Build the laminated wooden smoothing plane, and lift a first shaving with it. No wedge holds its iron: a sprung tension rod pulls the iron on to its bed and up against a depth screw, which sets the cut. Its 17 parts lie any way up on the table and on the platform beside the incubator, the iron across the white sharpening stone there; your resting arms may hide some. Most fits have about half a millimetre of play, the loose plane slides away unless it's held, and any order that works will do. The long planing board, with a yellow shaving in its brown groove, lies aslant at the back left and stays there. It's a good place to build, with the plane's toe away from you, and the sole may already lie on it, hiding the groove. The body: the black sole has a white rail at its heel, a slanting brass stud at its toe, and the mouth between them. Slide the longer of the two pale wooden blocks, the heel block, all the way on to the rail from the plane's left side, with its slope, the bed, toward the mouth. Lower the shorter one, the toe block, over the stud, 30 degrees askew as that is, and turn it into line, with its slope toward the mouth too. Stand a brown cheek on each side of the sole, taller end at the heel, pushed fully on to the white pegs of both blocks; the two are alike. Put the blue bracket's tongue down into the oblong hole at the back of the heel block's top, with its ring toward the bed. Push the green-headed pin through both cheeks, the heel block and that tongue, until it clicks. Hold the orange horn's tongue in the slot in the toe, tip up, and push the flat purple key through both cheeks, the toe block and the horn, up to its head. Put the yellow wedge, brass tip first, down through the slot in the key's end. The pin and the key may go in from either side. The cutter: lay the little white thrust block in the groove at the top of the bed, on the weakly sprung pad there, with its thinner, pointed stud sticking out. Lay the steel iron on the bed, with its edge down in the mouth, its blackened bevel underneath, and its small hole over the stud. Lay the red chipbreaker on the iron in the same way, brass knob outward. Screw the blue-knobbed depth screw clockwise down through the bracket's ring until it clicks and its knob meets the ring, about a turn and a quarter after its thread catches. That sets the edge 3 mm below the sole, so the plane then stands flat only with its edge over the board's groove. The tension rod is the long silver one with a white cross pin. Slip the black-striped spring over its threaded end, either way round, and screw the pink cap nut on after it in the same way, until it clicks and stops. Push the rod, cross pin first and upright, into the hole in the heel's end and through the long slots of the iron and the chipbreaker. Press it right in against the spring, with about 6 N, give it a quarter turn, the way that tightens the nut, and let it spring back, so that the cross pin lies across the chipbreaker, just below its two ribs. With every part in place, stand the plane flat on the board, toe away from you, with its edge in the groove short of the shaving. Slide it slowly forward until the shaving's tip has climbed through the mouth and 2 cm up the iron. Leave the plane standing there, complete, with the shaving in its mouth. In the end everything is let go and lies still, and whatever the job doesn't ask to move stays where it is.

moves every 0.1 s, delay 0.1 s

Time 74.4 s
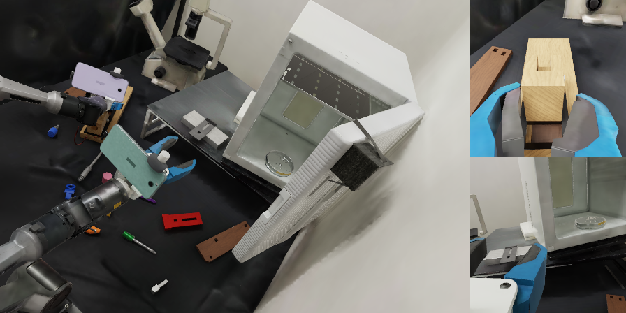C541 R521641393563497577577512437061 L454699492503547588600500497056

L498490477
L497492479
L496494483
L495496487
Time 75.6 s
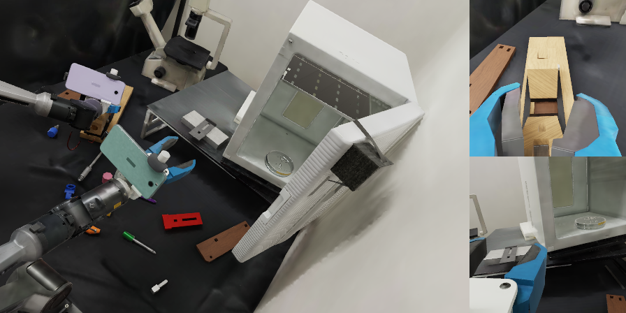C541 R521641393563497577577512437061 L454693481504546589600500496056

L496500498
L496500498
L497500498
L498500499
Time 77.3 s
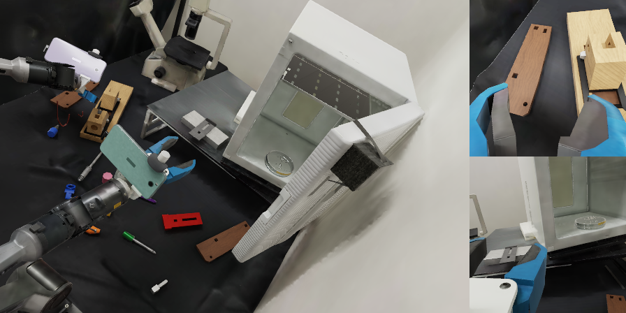C541 R521641393563497577577512437061 L429695484498569573599510493083

L487512527490511500506
L494514537492511499500
L502513538495509498500
L506511538498509497500
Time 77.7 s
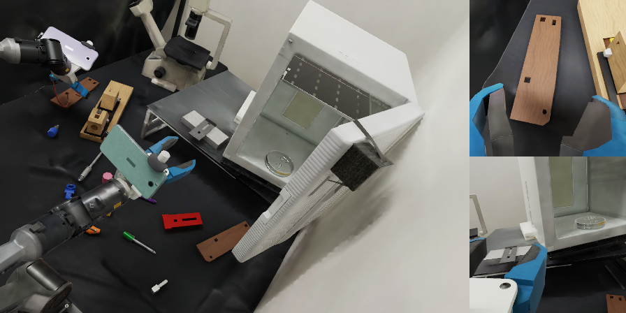C541 R521641393563497577577512437061 L423699492504577564598508484089

L505508535500507497500
L506506531501506497500
L505503528501505497500
L505502524501504497500
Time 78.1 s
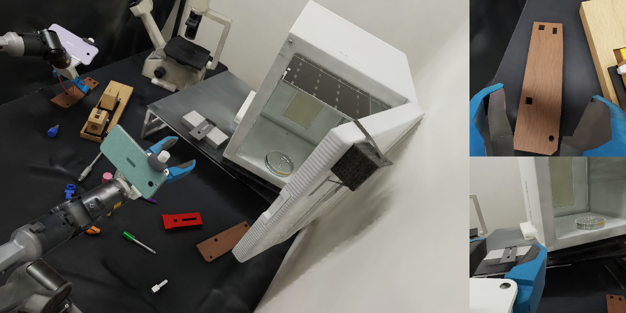C541 R521641393563497577577512437061 L422703501509578561598506479089

L505501520501504497500
L505500518502503497500
L505499516502503498500
L505499517502502498500
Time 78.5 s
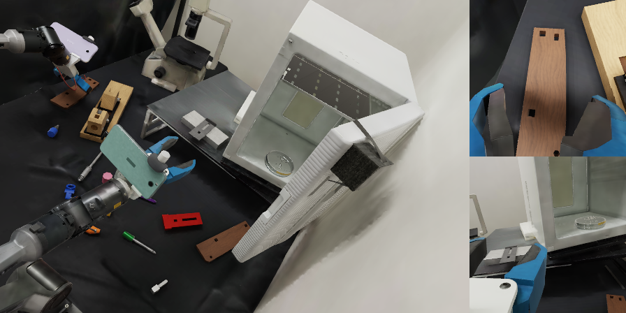C541 R521641393563497577577512437061 L422704504511579561597504477089

L504499517502502498500
L504499517502502497500
L504499515502502498500
L504498512503502498500
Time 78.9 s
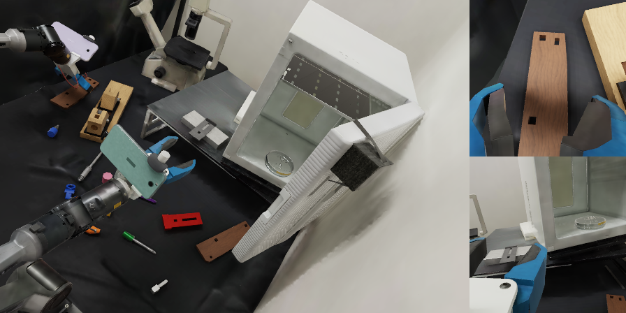C541 R521641393563497577577512437061 L422705507512579560597503476089

L505497510503502498500
L506497508502502498500
L504498507
L503499507
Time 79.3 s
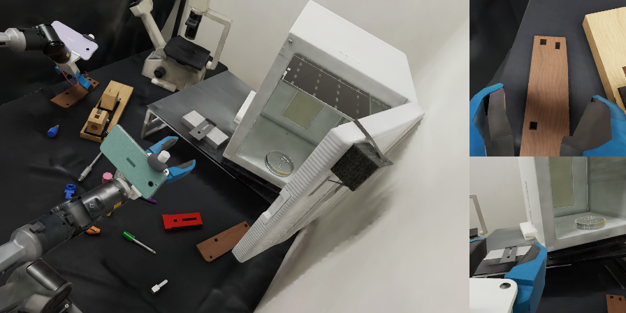C541 R521641393563497577577512437061 L422704508513578561597503475089

L504498506
L503498505
L502499503
L501499502
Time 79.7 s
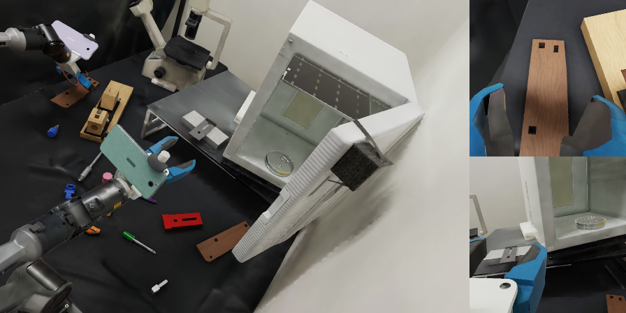C541 R521641393563497577577512437061 L422704509514577562597502475089

hold
hold
hold
hold
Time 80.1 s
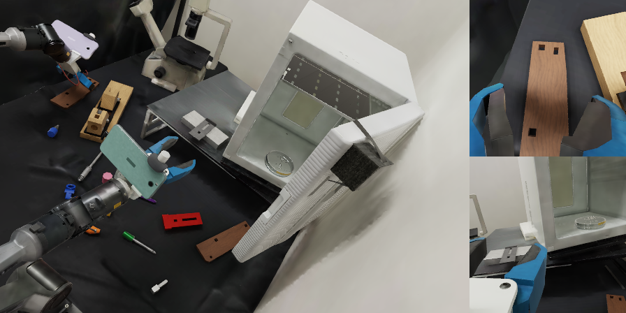C541 R521641393563497577577512437061 L423704510515577562597502475089

L502506506
L504512513
L505518520
L506521523
L505519521
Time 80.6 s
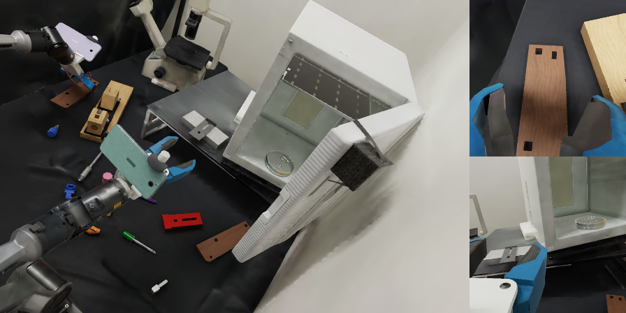C541 R521641393563497577577512437061 L425709515515578561597502474089

L504514517
L503510514
L504507511
L503503507
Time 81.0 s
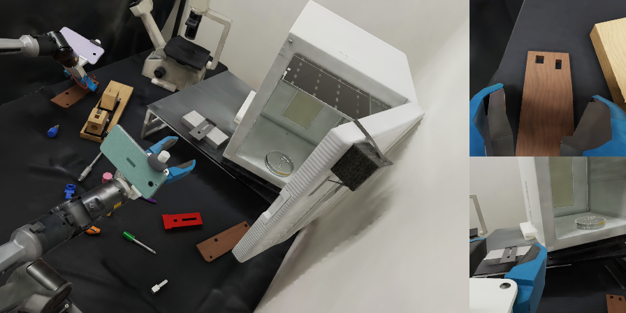C541 R521641393563497577577512437061 L425714520514578561597502475089

L501501503
L500501501501500500460
L500501500501500500460
L499502499500500500470
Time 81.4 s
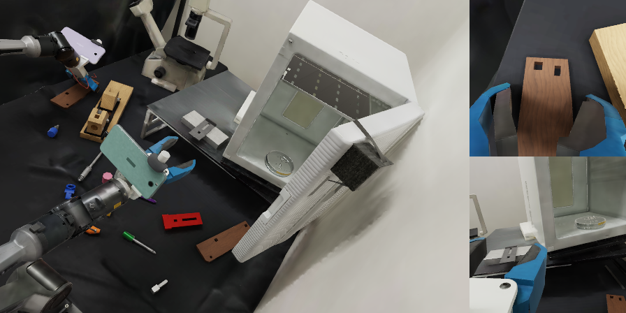C541 R521641393563497577577512437061 L426713522515577562597502474057

L498503498499500501489
L498504497499500501491
L498503497499500501491
L498503497499500501491
L498496497
L498489497
L498479497
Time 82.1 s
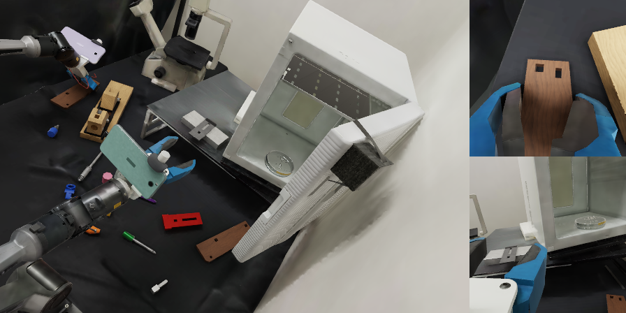C541 R521641393563497577577512437061 L426713521515577562597502474055

L499470498
L502466500
L503466501
L503476501
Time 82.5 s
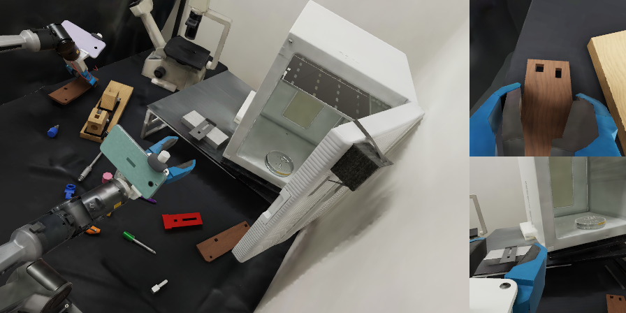C541 R521641393563497577577512437061 L425706521514578561597503475055

L503486500
L503492500
L503494501
L503493501
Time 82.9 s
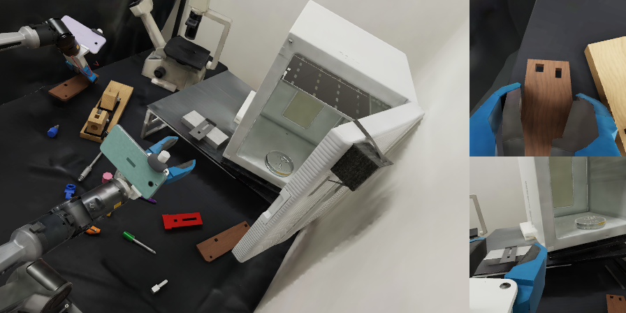C541 R521641393563497577577512437061 L425704521514578561597503475055

L503493501
L503493501
L503494501
L502496501
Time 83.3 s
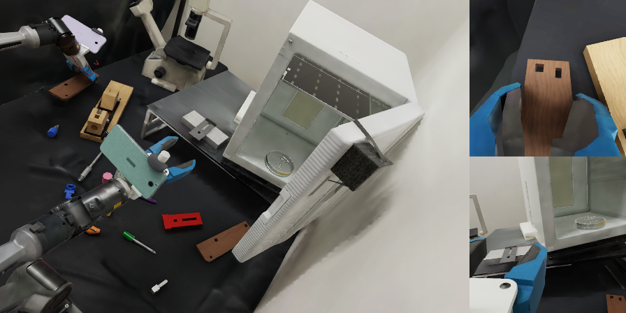C541 R521641393563497577577512437061 L425703521514578561597503474055

L502498500
hold
hold
hold
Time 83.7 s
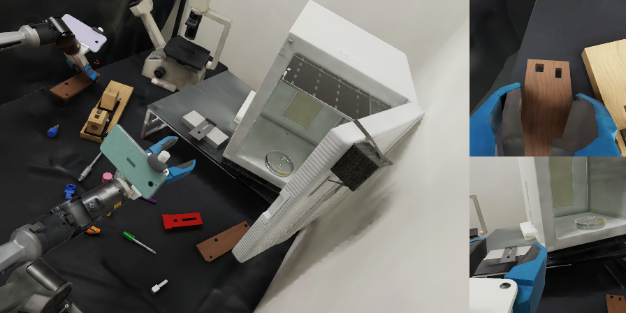C541 R521641393563497577577512437061 L426702521515577562596502474054

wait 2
R497496506499498501500 L502496497500499497490
R495493512499497502500 L505492494500498495490
R489485523498493504493 L511484488499497490490
R485482531497490506493 L516476484499496486490
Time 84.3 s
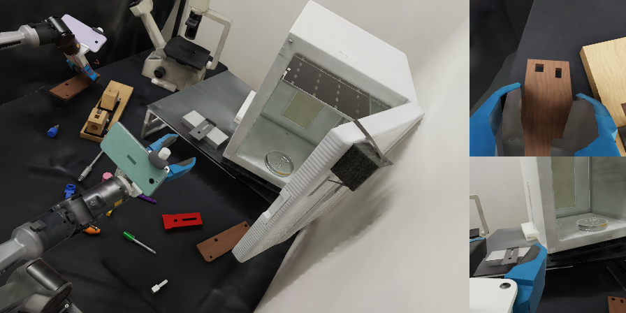C541 R520638396562498579578512439059 L427701519516578561597499475054

R484484530497490506500 L516475484499497486490
R481485531497489506493 L517473484499497485490
R478485532496488506493 L517472483499497485490
R477483533495488506500 L517473482498496484490
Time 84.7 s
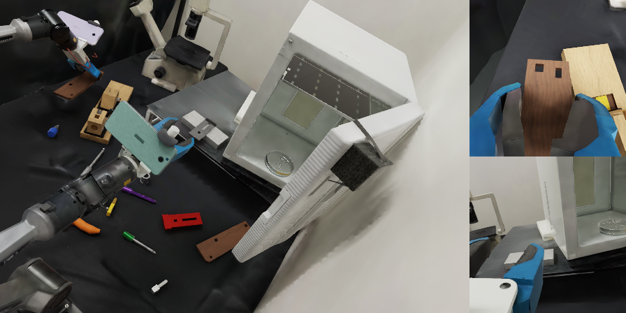C541 R516633406553504585584516448050 L431694514525576560597485479054

R474484533495487506492 L518471480498496484490
R472482532495487506493 L519470479498496483490
R472483531495487506500 L518471479498496483490
R470484529494487506494 L520474479497496483490
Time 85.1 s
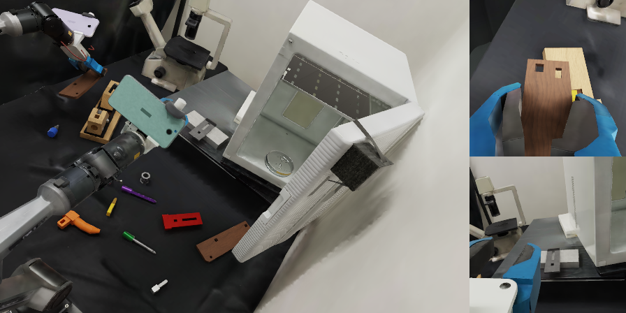C541 R508627417540511591589518458043 L436685507534573559594470483054

R468484528493486506494 L521476479497496482490
R468485526493486506500 L521479480497496483490
R465486524492485505500 L523483479496495483490
R462486523491485505500 L525486478496495482490
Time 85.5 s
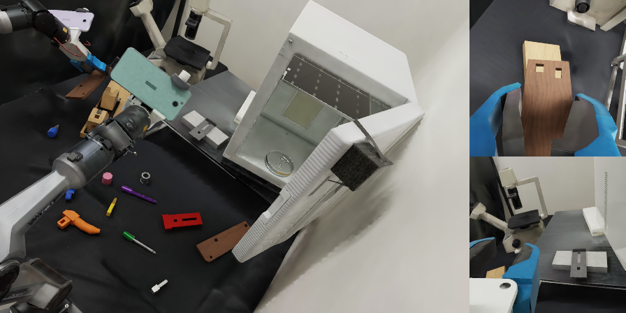C541 R499620426526520595593521470038 L442680500543569558589455489054

R464488519492486504500 L523489481496495483490
R463491517491485504500 L524489479495494481490
R461494516489484504500 L525488477494494480490
R467497511491487504500 L520488482496495483490
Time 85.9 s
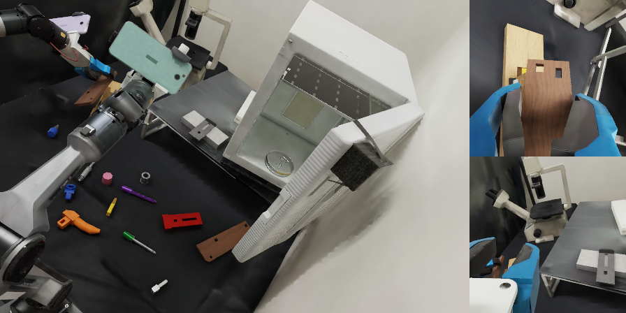C541 R489616432510529595596521483038 L449678492550565557580441496054

R468508512489488505500 L520487480495494482490
R470518514487489505500 L520487477493493480490
R473530517485490506500 L519487476492493479490
R479540517484492506500 L518486477492493480490
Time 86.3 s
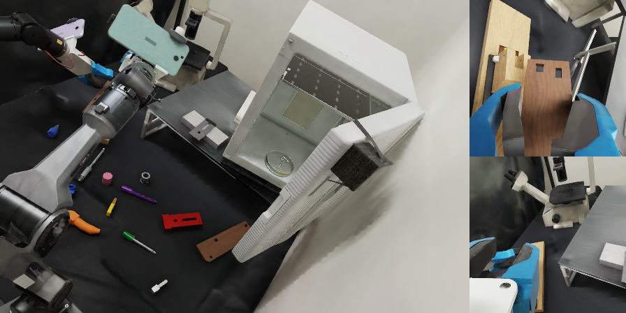C541 R479619438497540592597524493038 L455677484558560556569428505054

R485540514485494505500 L515487481494494482490
R486540513486495504500 L512487482494494483490
R485540511486496504500 L510487482493494483490
R485538510487496504500 L509488483493493483490
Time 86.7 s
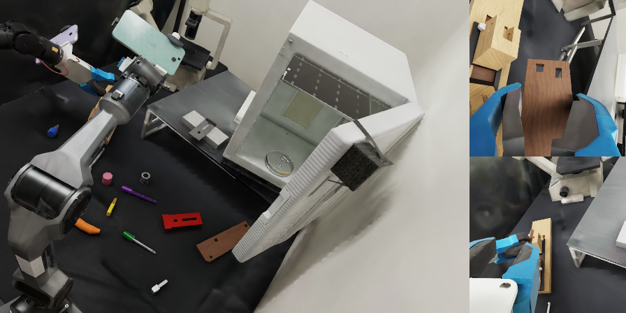C541 R475633443489554584596528495038 L459676477563555555558420514054

R485539509486496504500 L508488485493493483490
R485541508486496504500 L507488485493494484490
R485540506486496504500 L505488487494494485490
R487537503488497503500 L504489491495495487490
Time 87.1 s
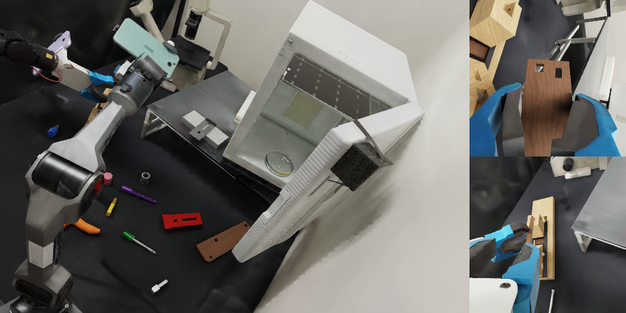C541 R471646447484564575595531494038 L461675471567551554546414523054

R488531501489497503500 L503489495496496489490
R490524500491498502500 L502490498498497492490
R491519499493498502500 L501490499498497493490
R492515498494498501500 L501490500499497494490
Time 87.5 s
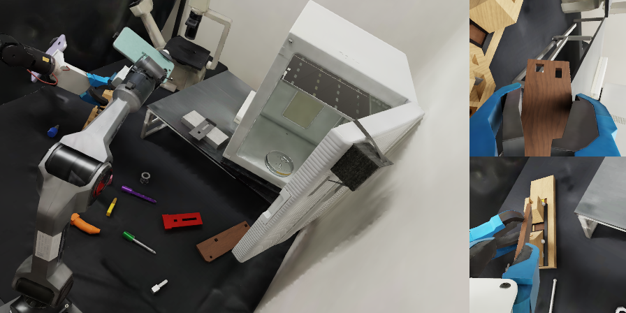C541 R468655448480571568594532494038 L461674469568549554540413527054

R494511498495499501500 L501491500499497494490
R494509497495499501500 L501492501500498495490
R495509497495499501500 L500492502500498496490
R495509497495499501500 L500492503501498497490
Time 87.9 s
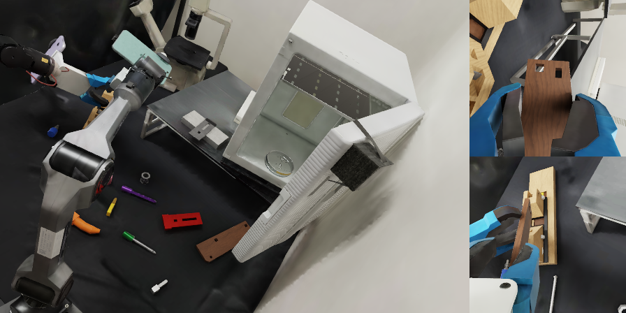C541 R467658449479573565594533493038 L462674468569548554538412529054

R495510497496499501500 L500492503501498497490
R495510496496499501500 L500493503501499497490
R495507496497499501500 L500496502
R496506496497499501500 L499498501
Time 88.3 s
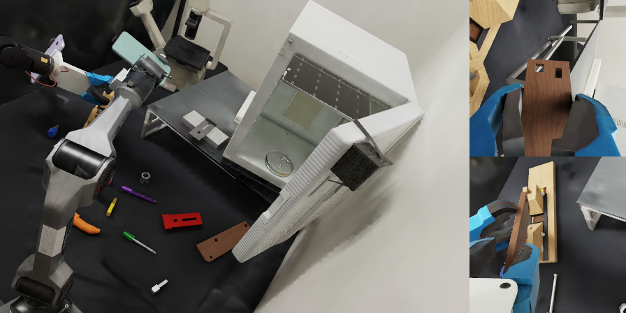C541 R466660449479574563594533493038 L462672468570546555536411529054

R496504495497500501500
R497503495
R497502495
R497502495
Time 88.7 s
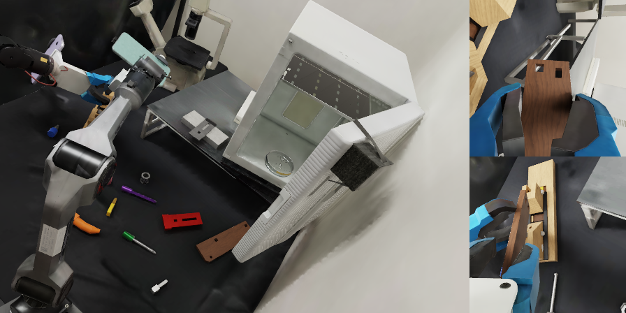C541 R466661449478575562594533493038 L462672468570546555535411529054

R498501496
R498501498
hold
hold
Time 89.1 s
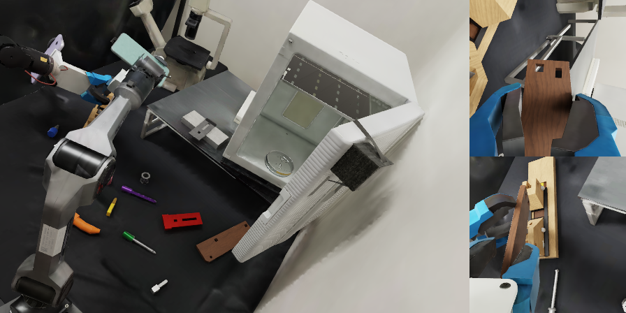C541 R465661448478576561594534492038 L462672468570546555535411529054

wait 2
R499504507
R497510513500499500500
R496514516
R497514517
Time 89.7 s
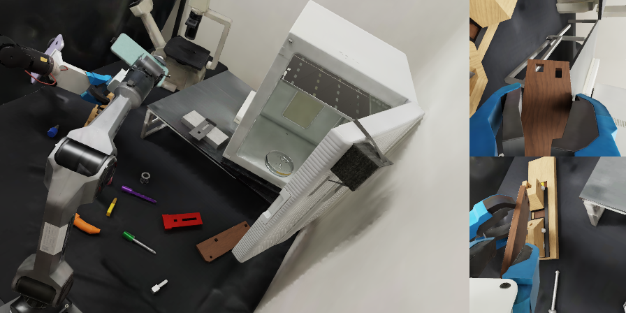C541 R464664450477577560594534493038 L462672468570546555535411529054

R498510516
R500504512
R500502510
R500501510
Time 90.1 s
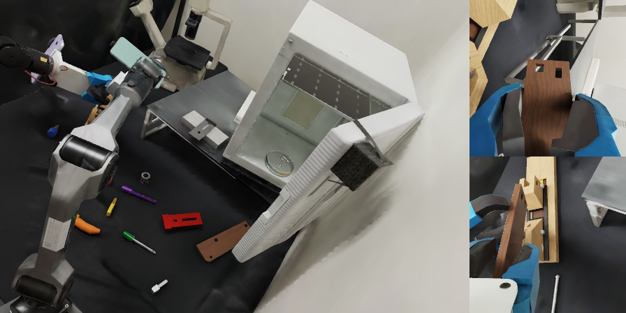C541 R463668453477577559594534493038 L462672468570546555535411529054

R500503510
R500502509
R500503508
R500503508
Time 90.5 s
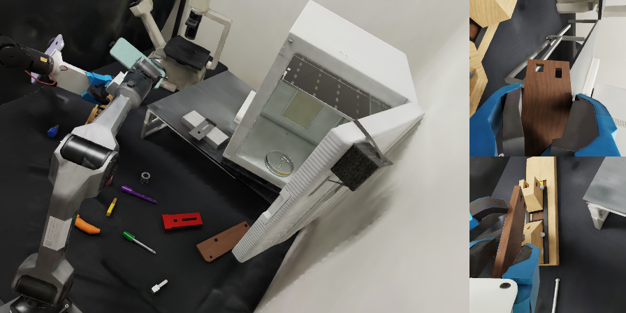C541 R463669455477577560594534493038 L462672468570546555535411529054

R500502508
R501502506
R501501505
R501499504502500499463
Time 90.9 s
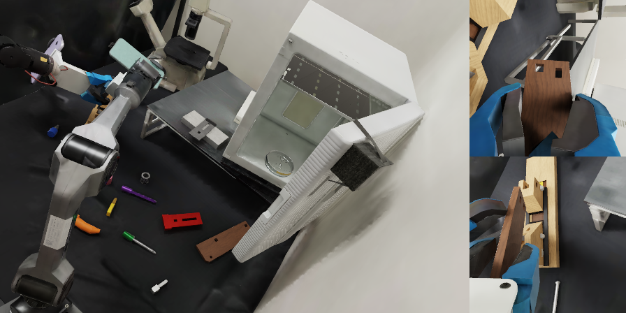C541 R462670456477577560594534493038 L462672468570546555535411529054

R501499504502500499463
R502499503501500500478
R502500503501500500491
R501499502501500500491
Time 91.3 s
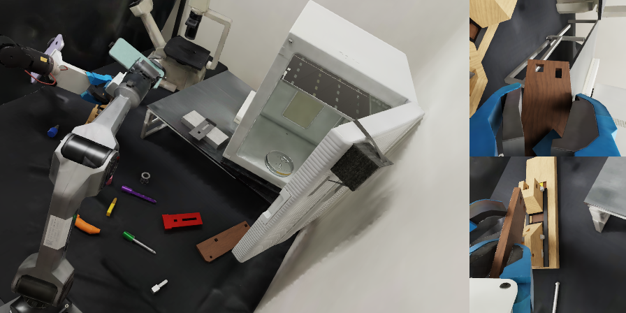C541 R462670456477576560594534493010 L462672468570546555535411529054

R500499502501500500491
R500499502
R501499502
R501500502
hold
L500501500500500500515
L501501500500500500515
L501501500500500500510
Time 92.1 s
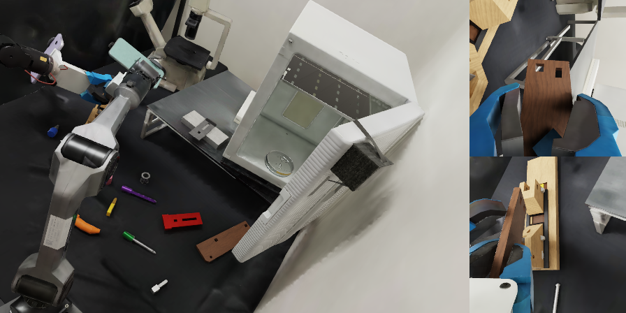C541 R462670457477576561594533494010 L461672469570545556535411529066

R500499498
R499499498
R499499498
R499499498 L496499496
R499499498 L491496492
R499499498 L487494489
L486495489
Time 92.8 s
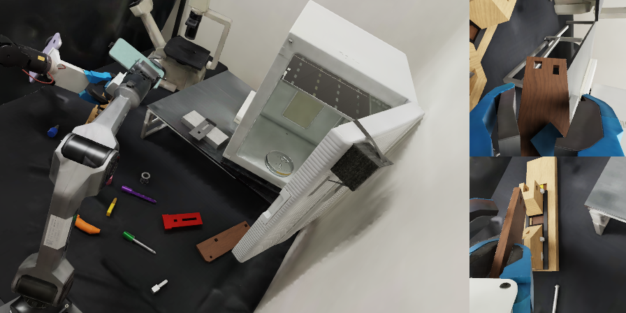C541 R462671457477576561594533494010 L460669467570544556533410528067

L487499490
L488502491
L491504494498500503500
L492504495499500503500
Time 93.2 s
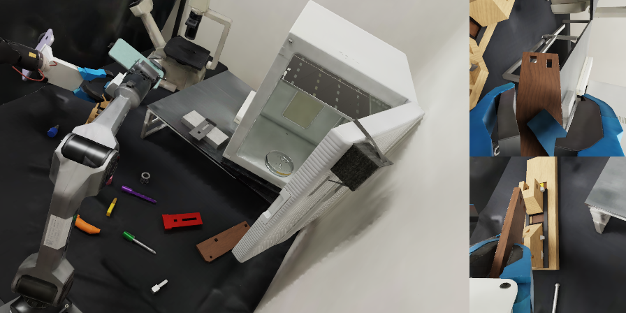C541 R462671457477576560594533494010 L457667464571543556533410528067

L491504495
L491501495
L490501495
L491504496
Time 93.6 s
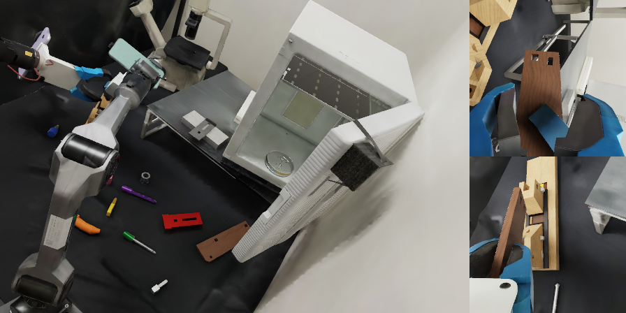C541 R462671457477576561594533494010 L456665463570543556533410528067

L494506497
L495507498
L496507499
L496507499
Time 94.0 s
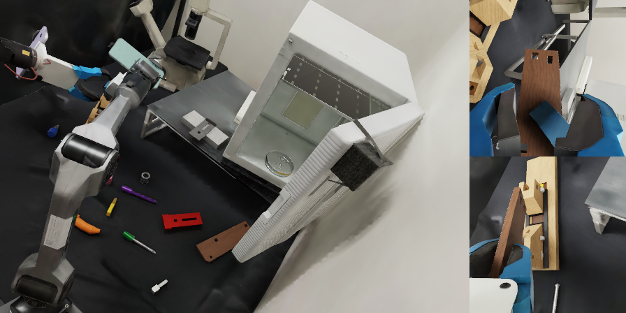C541 R462671457477576561594533494010 L455665462571544556533410528067

L496507499
L497505499
L498503500
L499501500
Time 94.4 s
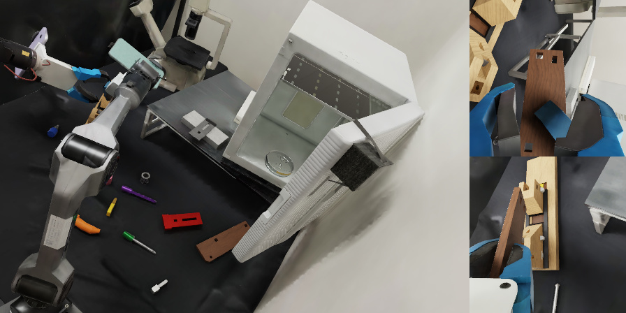C541 R462671457477576561594533494010 L454667462570545555535411529067

L499500501
hold
hold
hold
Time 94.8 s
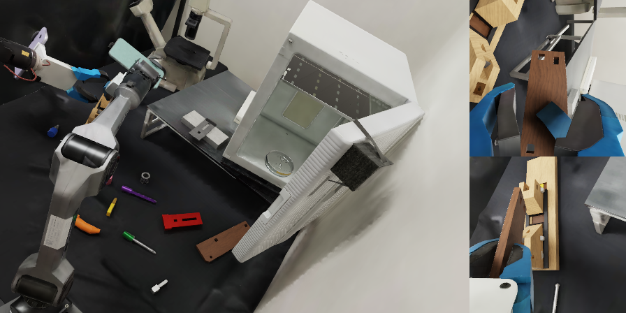C541 R462670457477576561594533494010 L454667462570546556535411529067

hold
L497506497497499501491
L494512495495498502491
L486523493491495504468
L480532491489493507472
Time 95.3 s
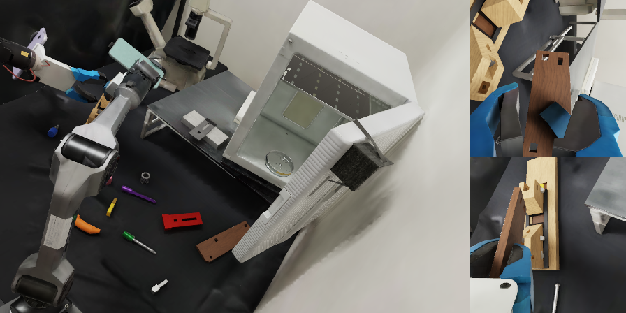C541 R462670457477576561594533494010 L452669462567549555536413533047

L482529492490493506485
R502504504500501499491 L480530492491492507475
R504507508501501498491 L477531494491490507476
R504508509501501497491 L480527495492491506488
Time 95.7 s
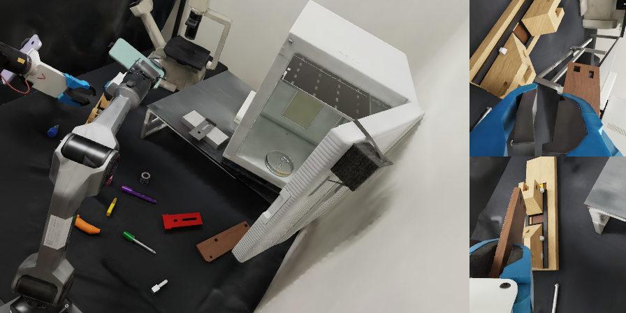C541 R463671457478576561594533493010 L444679460558560556538420546010

R507517519503502494491 L481531496492489507491
R509527527504503492491 L484534496493488507492
R509526524503503493491 L489527497494491505500
R509532526504502492491 L491528498495491505500
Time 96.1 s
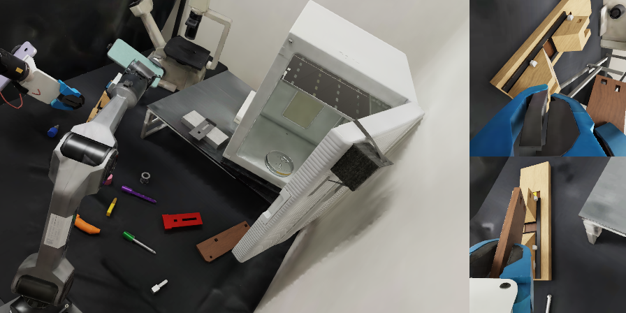C541 R465675463485575565596526493010 L438687459546567558536426557000

R508534528505502490491 L493530498497491506500
R507531528506501490491 L494528498497492505500
R504532530507500488491 L493527500498490505500
R502533532508499487491 L492526501499490505500
